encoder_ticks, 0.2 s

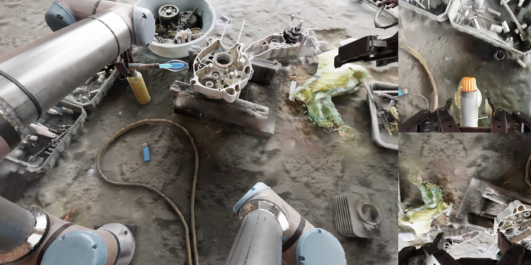R joints 45 -125 109 -94 -69 -41, 381 -340 437, 49 2 -87, -2 100 1, 88. L joints 74 -75 94 -108 -90 74, 594 246 196, -1 0 -100, 100 1 -1, 56. Camera 73 1 744, 42 -1 -91, -1 -100 1
2565,621,3292,974,1259,1579,88,2887,1195,3114,814,1029,2887,56

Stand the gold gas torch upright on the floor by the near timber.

2565,621,3292,974,1259,1579,88,2885,1195,3112,815,1033,2884,15
